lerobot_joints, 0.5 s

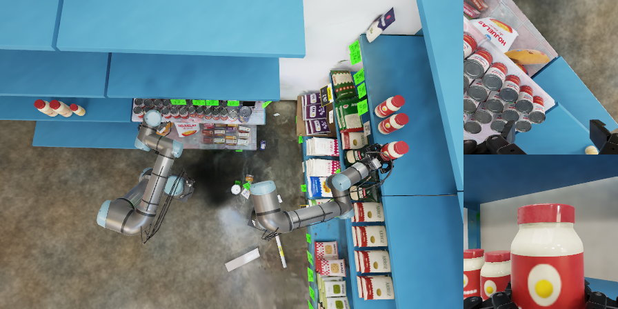R joints 32 -97 108 -190 -72 -180, 494 -686 541, 76 -65 0, -65 -76 0, 70. L joints 90 -122 114 -90 -65 -65, 295 552 284, 14 43 -89, -93 37 4, 87. Camera -18 -3 1656, 21 2 -98, 33 -94 5
{"right_j1.pos": 32.0, "right_j2.pos": -97.4, "right_j3.pos": 107.6, "right_j4.pos": -190.1, "right_j5.pos": -72.1, "right_j6.pos": -179.9, "right_grip.pos": 80, "left_j1.pos": 90.4, "left_j2.pos": -122.3, "left_j3.pos": 113.8, "left_j4.pos": -90.3, "left_j5.pos": -64.7, "left_j6.pos": -65.4, "left_grip.pos": 99}

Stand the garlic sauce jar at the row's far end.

{"right_j1.pos": 32.0, "right_j2.pos": -97.4, "right_j3.pos": 107.6, "right_j4.pos": -190.1, "right_j5.pos": -72.1, "right_j6.pos": -179.9, "right_grip.pos": 34, "left_j1.pos": 61.9, "left_j2.pos": -131.4, "left_j3.pos": 110.5, "left_j4.pos": -62.0, "left_j5.pos": -53.2, "left_j6.pos": -99.5, "left_grip.pos": 100}
